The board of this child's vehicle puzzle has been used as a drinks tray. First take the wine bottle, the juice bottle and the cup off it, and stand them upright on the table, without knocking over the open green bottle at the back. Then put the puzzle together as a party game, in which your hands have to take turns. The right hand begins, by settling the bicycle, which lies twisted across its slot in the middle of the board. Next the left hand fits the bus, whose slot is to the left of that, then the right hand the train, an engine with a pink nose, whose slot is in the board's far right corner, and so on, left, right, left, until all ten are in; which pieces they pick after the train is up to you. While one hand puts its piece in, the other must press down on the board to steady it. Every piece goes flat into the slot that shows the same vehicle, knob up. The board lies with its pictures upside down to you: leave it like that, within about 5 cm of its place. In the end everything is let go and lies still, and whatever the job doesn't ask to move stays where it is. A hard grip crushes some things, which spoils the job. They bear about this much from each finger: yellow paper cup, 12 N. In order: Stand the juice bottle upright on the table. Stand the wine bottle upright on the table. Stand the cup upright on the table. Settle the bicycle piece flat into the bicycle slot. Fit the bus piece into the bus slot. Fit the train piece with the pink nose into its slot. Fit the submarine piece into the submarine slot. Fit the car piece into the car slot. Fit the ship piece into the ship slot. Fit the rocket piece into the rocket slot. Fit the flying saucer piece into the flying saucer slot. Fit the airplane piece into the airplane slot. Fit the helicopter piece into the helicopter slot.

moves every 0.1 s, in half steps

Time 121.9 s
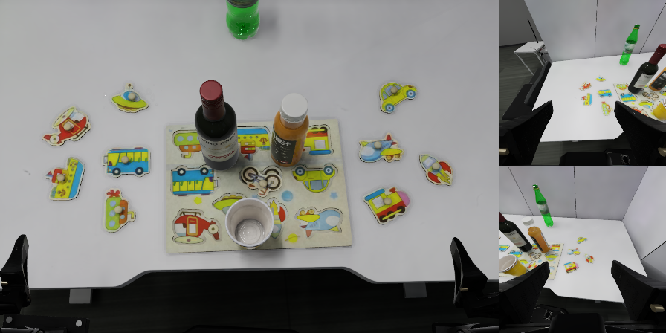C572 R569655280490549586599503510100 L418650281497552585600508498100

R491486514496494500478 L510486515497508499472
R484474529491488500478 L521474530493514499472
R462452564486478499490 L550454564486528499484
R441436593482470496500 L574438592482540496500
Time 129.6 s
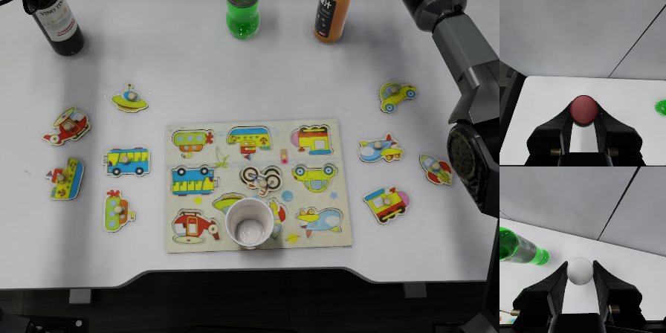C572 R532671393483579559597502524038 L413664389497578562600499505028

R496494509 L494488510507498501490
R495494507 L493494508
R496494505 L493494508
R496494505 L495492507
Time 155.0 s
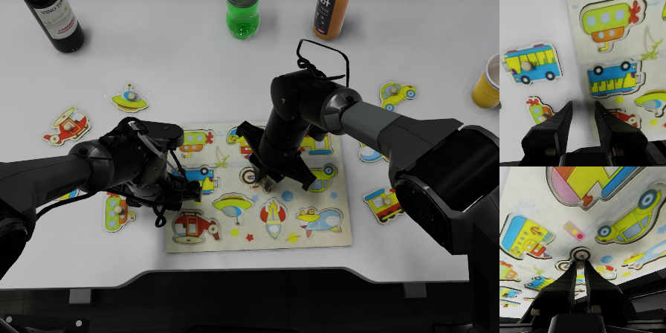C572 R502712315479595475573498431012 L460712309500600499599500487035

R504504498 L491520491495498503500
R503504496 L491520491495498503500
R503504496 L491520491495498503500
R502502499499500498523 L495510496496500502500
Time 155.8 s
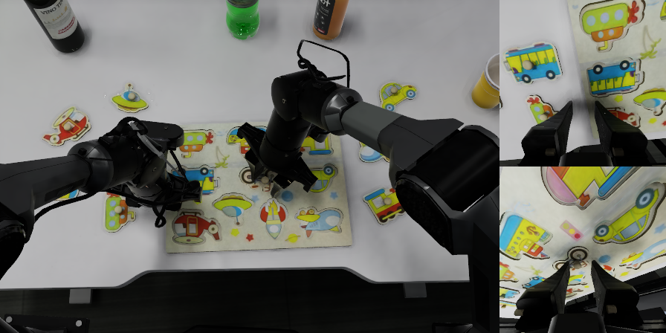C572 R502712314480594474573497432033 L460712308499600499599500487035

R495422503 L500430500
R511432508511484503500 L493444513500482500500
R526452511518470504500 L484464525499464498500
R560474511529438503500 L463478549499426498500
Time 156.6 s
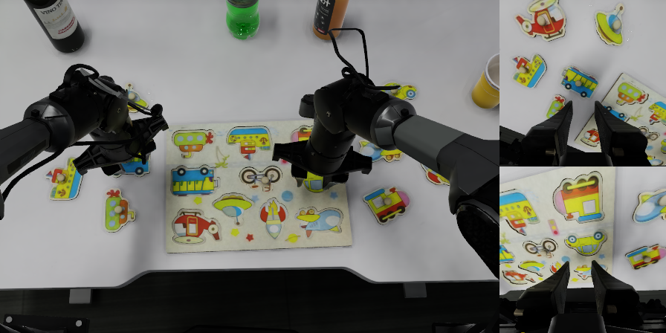C572 R523704313492599486599507492033 L447702325500600500581500558035

R601486502539378492500 L455558538498428496500
R576508502530400493500 L477566517496462497500
R555530505524422494500 L491556509501482497500
R526536511517454498500 L496532502499492498500
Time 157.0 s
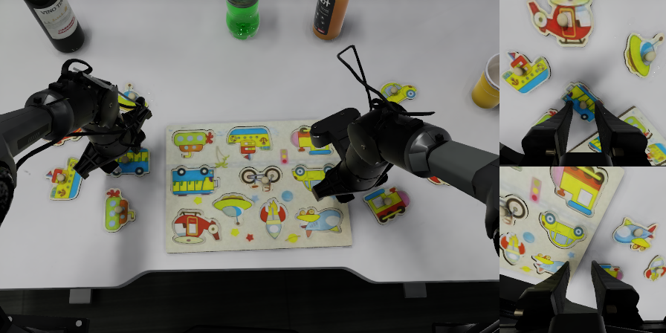C572 R536708310500600496590502544033 L443711328500600499567500574035

R508532514513478502500 L499514498499494498500
R498516517508490502500 L499504498
R495502516506496503500
R496494514505498502500
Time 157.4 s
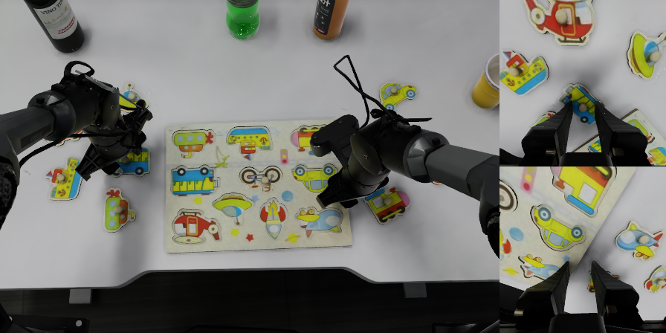C572 R537712311500600498587501550033 L443712328500600499566500575035

R496492514
R495492512
R495492512
R497492511
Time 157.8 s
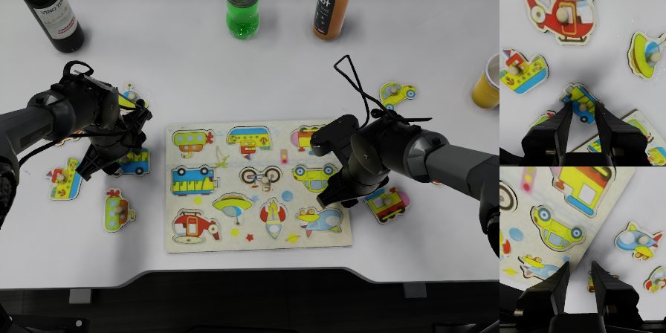C572 R537712311500600499587501550033 L443712328501600499565500576035

R496492509
R496492509
R497494506
R497494504
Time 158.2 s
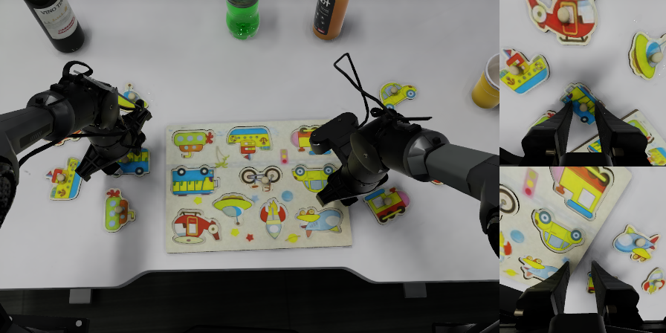C572 R537711312499600500586501550033 L443712328501600499565500576035

R499496503
hold
hold
hold
hold
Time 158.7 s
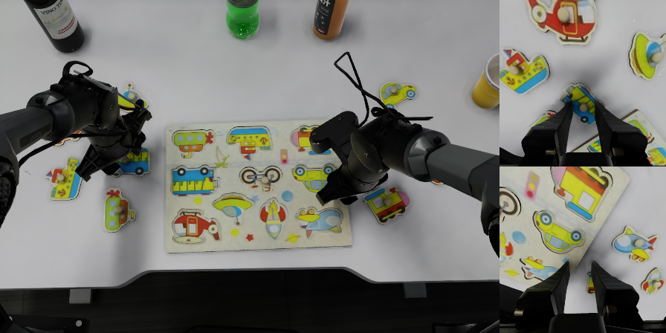C572 R536711312499600500586501550033 L443712328501600499565500576035

R500506496499498498500 L500500500500500500466
R499510494496498497500 L500500500500500500466
R500514491 L501484497500500500480
R501518490494500497500 L501468497500500500489
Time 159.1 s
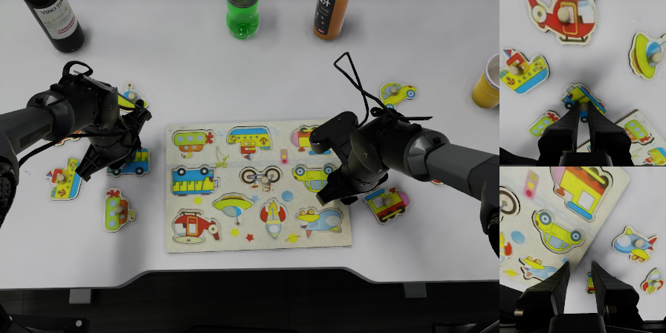C572 R537712312500600500586500551033 L443712328501600499565500576012

R504526486491500496500 L502446499500500500489
R507534483488500495500 L502428499500502500489
R506526485491500496500 L510442501502522499490
R504522486493500495500 L517462502502542499490
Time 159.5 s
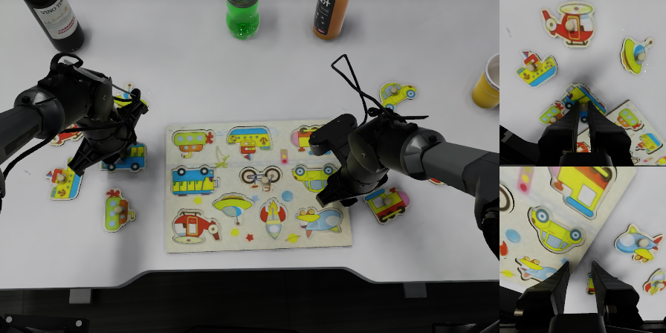C572 R537713312501600498586500551034 L443705327501600498568501573012

R504522486494500497500 L530478502503580501490
R504522486494500497500 L544482501503610501490
R504522486494500497500 L552482499503632501490
R504524486494500497500 L551484497503642501490
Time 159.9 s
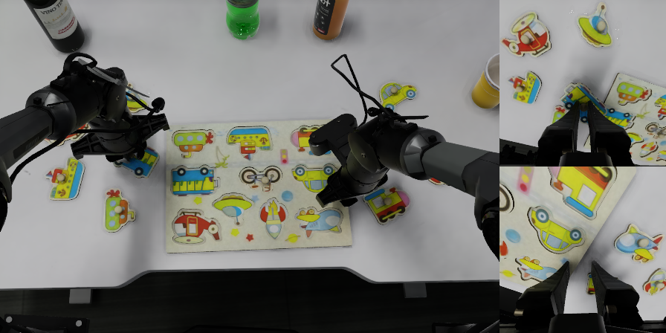C572 R537713312501600498586500551034 L448703327501600498594500534012

R504522486494500497500 L552486495503646501490
R504522486494500497500 L553488492504646503490
R504522486494500497500 L553488489504646503490
R504524486494500497500 L552490490502646504490
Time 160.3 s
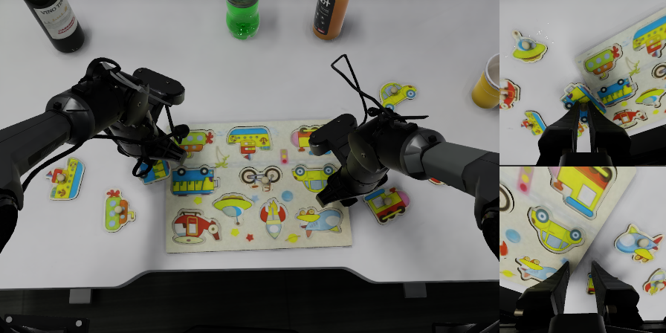C572 R537713312501600498586500551034 L458702324500600499586499448012

R504522486494500497500 L551490489502646504490
R504522486494500497500 L550490487502646504490
R504522486494500497500 L551488484504646503490
R504522486494500497500 L550488482504646503490
